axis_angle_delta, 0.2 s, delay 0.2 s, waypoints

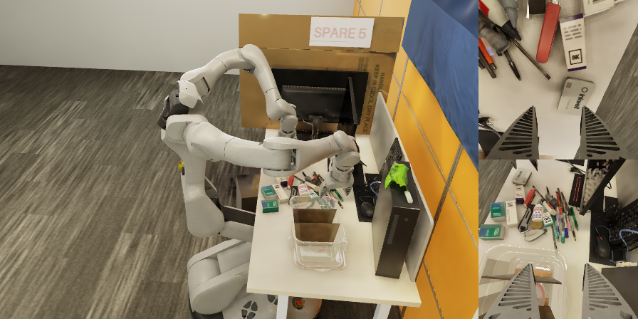R 268 -176 185, 15 40 -90, 98 -15 9, 94. L 205 273 73, 11 39 -91, -98 18 -4, 83. Base. Camera -365 -1378 1245, 17 81 -56, 98 -20 0

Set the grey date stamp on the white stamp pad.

right position: 0.0 0.0 0.0; rotation: 0.53 0.38 0.76 0.5; gripper: 9.5
left position: 2.0 -2.4 0.7; rotation: -0.58 -0.08 0.81 7.5; gripper: 8.4
base: 0.0 0.0 0.0
